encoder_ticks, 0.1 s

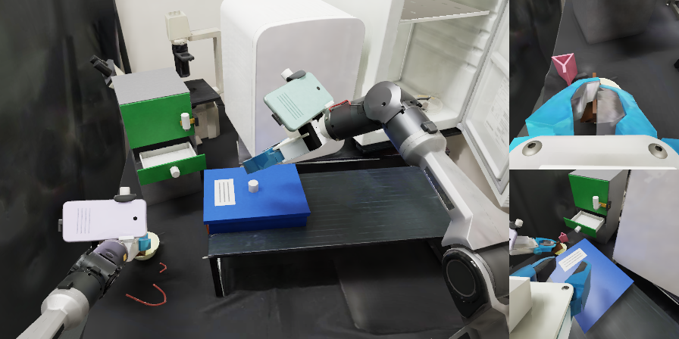R joints 13 83 -92 35 61 96, 386 -47 300, 56 58 -59, 72 -70 -1, 52. L joints -6 71 -39 37 13 98, 412 255 80, 84 -2 -54, -2 -100 0, 3. Camera -219 32 744, 79 -9 -61, -12 -99 -1
2200,2990,1002,2447,2746,3138,52,1979,2861,1600,2469,2194,3161,3

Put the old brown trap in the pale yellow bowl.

2200,2990,1002,2447,2746,3138,52,1982,2866,1600,2461,2177,3173,1
